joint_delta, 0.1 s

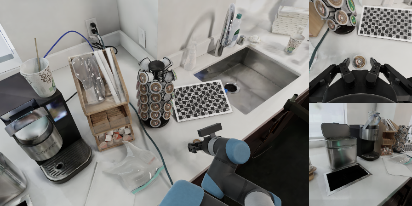R joints -251 -70 119 -164 -58 -49, 437 -462 50, 62 -16 -77, -25 -97 -1, 70. Camera 152 2 886, 53 -41 -75, -61 -79 0

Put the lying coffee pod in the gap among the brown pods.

R573493373763313511501
